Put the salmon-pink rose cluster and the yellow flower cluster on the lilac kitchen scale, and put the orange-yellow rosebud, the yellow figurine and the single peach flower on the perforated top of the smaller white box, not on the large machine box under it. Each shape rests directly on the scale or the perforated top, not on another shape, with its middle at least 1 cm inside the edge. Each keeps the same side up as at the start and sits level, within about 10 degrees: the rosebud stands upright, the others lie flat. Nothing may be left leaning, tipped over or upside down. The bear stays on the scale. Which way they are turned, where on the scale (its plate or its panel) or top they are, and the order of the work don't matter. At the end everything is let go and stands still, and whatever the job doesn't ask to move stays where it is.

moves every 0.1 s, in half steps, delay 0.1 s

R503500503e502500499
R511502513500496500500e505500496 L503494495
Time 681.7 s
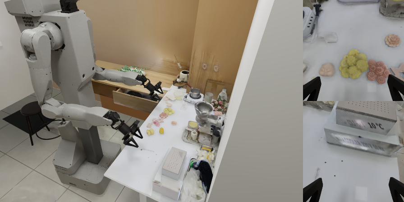C534 R483711448574560470474485405089e340681498 L523715581575564483468514406089e378681621 E500551

R524502528502490499500e511500494 L503494495
R536498541504486499500e520498490 L501496496
R547494550502484499500e526498483
R556492564501480497500e531498480
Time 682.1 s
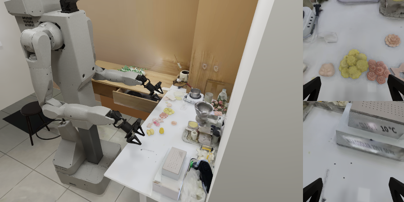C534 R488711455576560477480487403089e342681497 L523715581575564483468514406089e378681621 E500551

R561492575503474497500e537496478
R561494581504472499500e540494475
R561494586502472499500e545492471
R561494594502468499500e549490468
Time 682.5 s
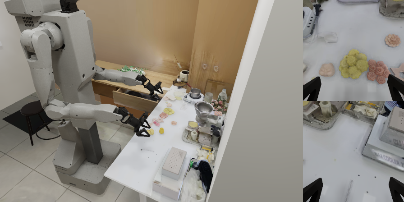C534 R500710473580560493499490401089e349680493 L523715581575564483468514406089e378681621 E500551

R557496595501466502500e552488467
R551500595499466503500e554486466
R544502593499466503500e554484464
R535508590497464505500e555482462
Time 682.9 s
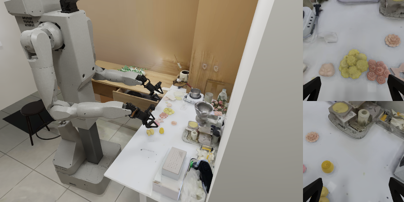C534 R510711496578561514524491403089e359678488 L523715581575564483468514406089e378681621 E500551

R526514582496464508500e554478460
R520516571494466508500e554476460
R513520561492466509500e554474460
R506526551492468509500e552472460
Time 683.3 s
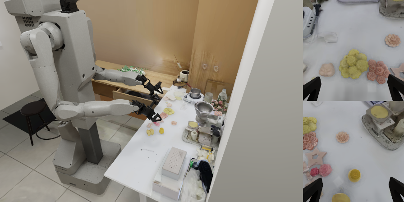C534 R513715516568566532549492413089e369674481 L523715581575564483468514406089e378681621 E500551

R499532536491470511500e550470459
R492536521490470514500e548470460
R492536507488472514500e546468460
R490536495487476512500e544466461
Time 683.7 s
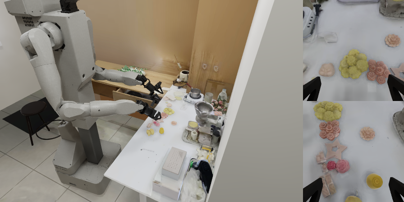C534 R510723526552574543569493428089e378669474 L523715581575564483468514406089e378681621 E500551

R489536485487478512500e540466462
R486536475487480512500e537468463
R487534464487484512500e533468466
R487530458487486512500e530468468
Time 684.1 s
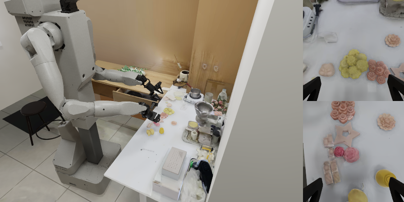C534 R506731526538582544580495441089e386663467 L523715581575564483468514406089e378681621 E500551

R488526456487486512500e527470473
R488522456489488512500e524472476
R492518456490492509500e520476477
R493516458490494507500e517478480
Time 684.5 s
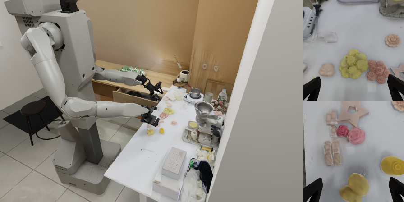C534 R502737520526588541586498449089e390658462 L523715581575564483468514406089e378681621 E500551

R493512464492496507500e512482484
R495506472495496506500e509488489
R498504482e506492492
R500502487e503496495
